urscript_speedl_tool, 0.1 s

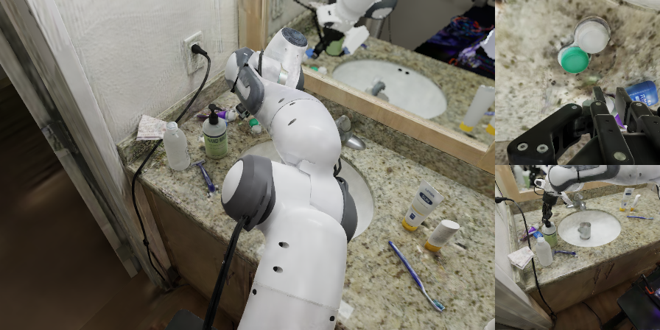R -14 755 844, -36 91 22, -66 -8 -75, 19. Camera 813, 0 76 65, 100 1 0

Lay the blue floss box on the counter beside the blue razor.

speedl(in_tool([-0.040, 0.029, 0.021, -0.18, -0.36, -0.59]), a=5)
rq_move(229)
